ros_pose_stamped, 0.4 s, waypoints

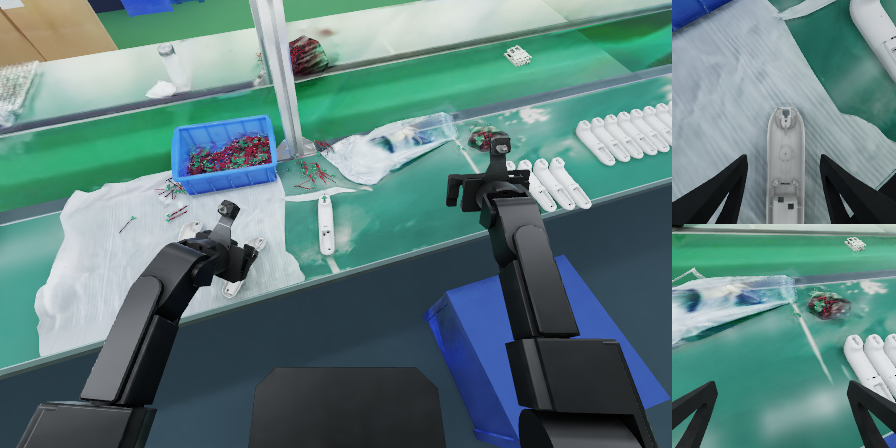R 618 -265 126, 86 -8 -51, -2 -99 13, 99. L 483 228 56, 53 -22 -82, -38 -93 0, 56. Base. Camera 220 25 626, 50 1 -87, 0 -100 -1
right_pose: {position: {x: 0.6183, y: -0.2653, z: 0.1259}, orientation: {x: 0.867, y: 0.024, z: 0.494, w: 0.059}}
right_gripper: {position: 0.0992}
left_pose: {position: {x: 0.4826, y: 0.2276, z: 0.0563}, orientation: {x: 0.935, y: -0.183, z: 0.297, w: 0.059}}
left_gripper: {position: 0.0563}
base: {forward: 0.0000, left: 0.0000, turn_left: 0.000}

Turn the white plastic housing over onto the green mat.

left_pose: {position: {x: 0.4874, y: 0.2343, z: 0.0193}, orientation: {x: 0.936, y: -0.183, z: 0.296, w: 0.054}}
left_gripper: {position: 0.0571}
